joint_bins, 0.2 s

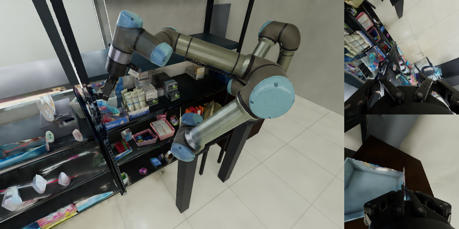R joints 6 -56 133 -203 -56 100, 342 -775 20, 62 -42 -67, -5 -86 50, 5. L joints 130 -126 113 -103 -83 -16, 155 621 409, 24 38 -89, -85 53 0, 88. Camera -482 711 785, 65 -42 -64, -54 -84 1

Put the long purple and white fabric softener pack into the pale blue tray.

128 131 128 126 128 128 0 128 128 128 128 128 128 255
